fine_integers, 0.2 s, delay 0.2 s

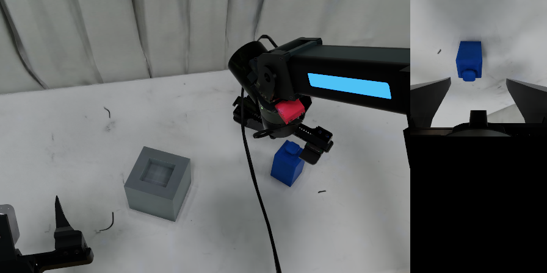R 409 -136 117, 26 -23 -94, 70 72 2, 84. L 245 254 260, 100 1 -9, -1 100 0, 84. Camera -63 70 783, 60 -9 -80, -14 -99 0
40891,-13568,11659,10586,25981,-1677,8380,24542,25448,26036,-107,16577,95,8380

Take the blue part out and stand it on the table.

40598,-13975,11121,10632,25789,-1913,8380,24542,25448,26037,-107,16577,95,8380
